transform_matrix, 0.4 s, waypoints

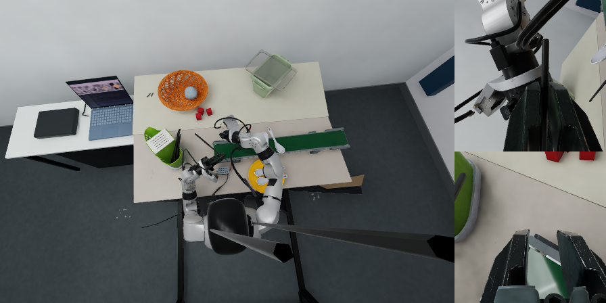R 402 -11 173, 49 55 -68, 49 -82 -31, 21. L 279 -1 223, 40 -91 10, -26 -22 -94, 6. Camera 53 -4 987, 30 -2 -95, -12 -99 -1
right matrix: 0.721 0.488 0.492 0.402 0.180 -0.818 0.547 -0.011 0.670 -0.306 -0.677 0.173; gripper: 0.021
left matrix: -0.880 -0.257 0.400 0.279 -0.350 -0.219 -0.911 -0.001 0.321 -0.941 0.103 0.223; gripper: 0.006

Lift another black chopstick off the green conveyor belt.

right matrix: 0.707 0.457 0.540 0.384 0.175 -0.853 0.492 -0.050 0.685 -0.253 -0.683 0.162; gripper: 0.022
left matrix: -0.800 -0.384 0.461 0.282 -0.318 -0.381 -0.868 0.035 0.509 -0.841 0.183 0.268; gripper: 0.000
